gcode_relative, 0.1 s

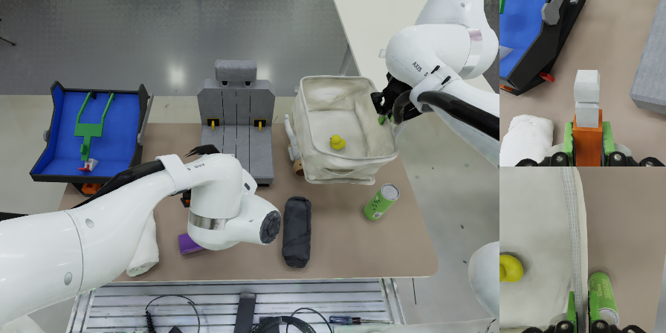R 549 -396 299, 0 1 -100, -1 -100 -1, 10. L 426 134 161, 62 57 -55, 36 -82 -44, 23. Camera 0 2 897, 55 -3 -83, -2 -100 3

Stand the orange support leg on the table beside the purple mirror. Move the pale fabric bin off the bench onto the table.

T1 G91 G1 X6.7 Y-12.3 Z-0.6 A0.0 B0.0 C0.0 S0.4
T2 G91 G1 X-9.1 Y-10.6 Z-3.0 A-1.0 B-2.9 C-1.7 S0.1
